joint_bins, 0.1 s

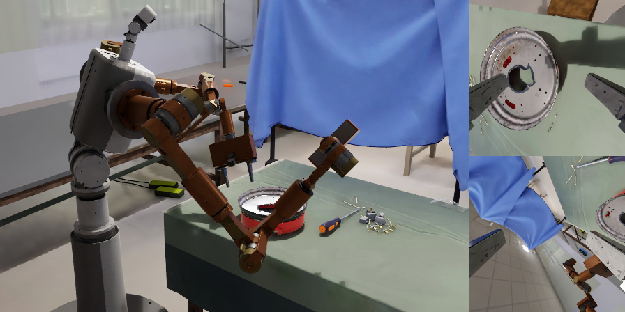R joints 142 -69 -44 -104 71 101 91, 697 -404 341, 62 72 -31, -63 22 -74, 84. L joints -12 80 -1 -100 -67 56 22, 511 -89 133, 1 -51 -86, -73 58 -35, 83. Base. Head -17 48. Camera -224 -1735 884, 37 86 -34, 92 -40 0

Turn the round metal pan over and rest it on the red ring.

128 128 128 128 128 128 128 255 128 128 128 127 127 128 128 254 128 128 128 128 128
